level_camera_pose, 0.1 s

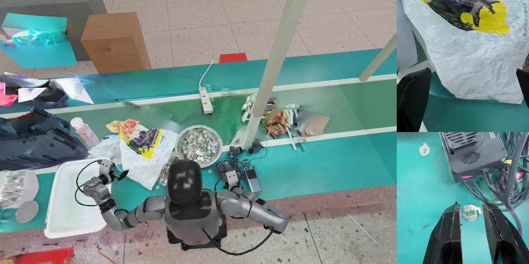R 133 1076 345, -16 76 63, 97 -1 26, 20. L -406 968 386, 37 57 73, 91 -5 -41, 80. Camera 1151, -2 85 52, 100 2 0
R533769336484576563597499526020 L399742347537557573591495459080

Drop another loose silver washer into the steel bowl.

R532767337483575564596500526008
